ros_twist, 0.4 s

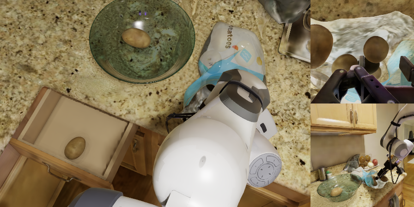R 527 -143 72, 60 19 -78, 6 96 27, 60. Camera 144 -32 1010, 38 5 -92, 12 -99 0

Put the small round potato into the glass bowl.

twist: {linear: {x: -0.001, y: 0.001, z: -0.001}, angular: {x: 0.00, y: 0.00, z: 0.00}}
gripper: {position: 0.060}
